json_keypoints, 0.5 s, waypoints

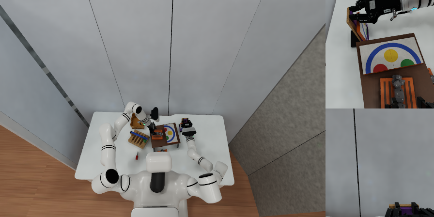R 557 -180 150, 96 12 -24, 13 -99 -1, 25. L 426 56 200, 2 -34 -94, -100 -6 0, 41. Camera -158 -34 1384, 55 3 -83, 4 -100 -1
{"right": {"points": [441.1, -194.7, 178.7, 553.8, -157.2, 150.3, 559.6, -202.3, 149.9]}, "left": {"points": [423.8, 96.6, 312.7, 395.6, 54.0, 200.0, 456.3, 57.8, 199.8]}}

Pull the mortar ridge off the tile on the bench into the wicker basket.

{"right": {"points": [430.5, -194.9, 182.7, 542.2, -150.1, 153.8, 549.8, -209.8, 153.3]}, "left": {"points": [426.9, 82.5, 266.3, 398.5, 40.0, 153.5, 459.8, 43.7, 153.3]}}
